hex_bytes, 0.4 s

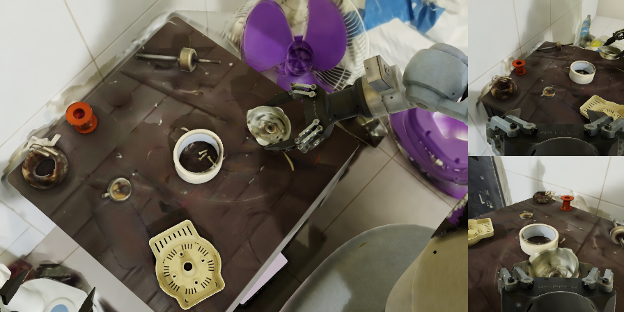R 57 884 404, -87 49 -6, -7 -1 100, 80. L -250 797 124, 20 57 80, 97 0 -24, 103. Camera 951, 0 93 37, 100 0 0

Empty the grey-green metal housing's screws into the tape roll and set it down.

97A8169E9995800715654800800800800800800000
